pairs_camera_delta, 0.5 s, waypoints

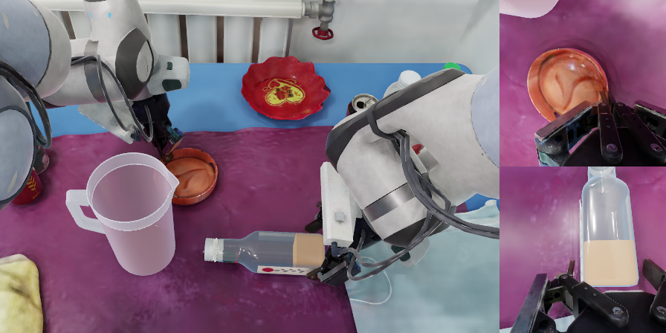R 104 153 905, -56 48 68, 3 -81 59, 88. L -163 -23 1014, 14 69 71, -75 -40 53, 5. Camera 849, 4 -58 -81

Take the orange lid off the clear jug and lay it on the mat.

R: position x=+0 y=+2 z=-1 rotation rx=+0.3 ry=+0.2 rz=-0.1 grip=-43 | L: position x=+0 y=+1 z=+1 grip=+42
